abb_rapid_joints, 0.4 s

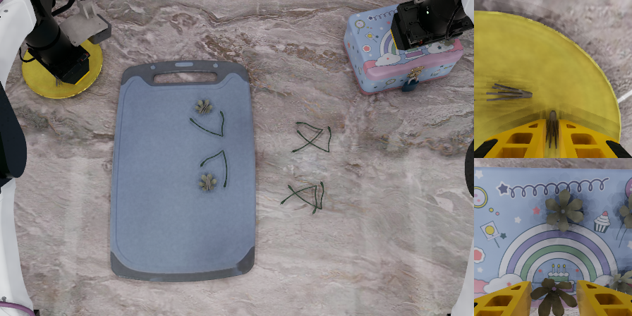R joints 1 132 124 -67 -4 -15, 508 -283 112, 25 7 -97, 29 -96 1, 33. L joints 2 143 123 -65 5 44, 500 309 16, 7 -6 -100, -68 -73 0, 9. Camera -1 -10 871, 36 2 -93, 1 -100 -2
T_ROB_R: MoveAbsJ [1.0,132.4,123.6,-66.7,-4.0,-15.2], vmax, fine, tool0;
T_ROB_R: g_MoveTo 32.7;
T_ROB_L: MoveAbsJ [1.9,142.7,122.8,-65.2,4.5,44.5], vmax, fine, tool0;
T_ROB_L: g_MoveTo 8.9;

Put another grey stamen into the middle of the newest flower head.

T_ROB_R: MoveAbsJ [0.6,131.8,131.3,-75.9,-4.1,-15.7], vmax, fine, tool0;
T_ROB_R: g_MoveTo 27.6;
T_ROB_L: MoveAbsJ [2.3,139.2,126.7,-72.8,4.5,44.4], vmax, fine, tool0;
T_ROB_L: g_MoveTo 4.6;
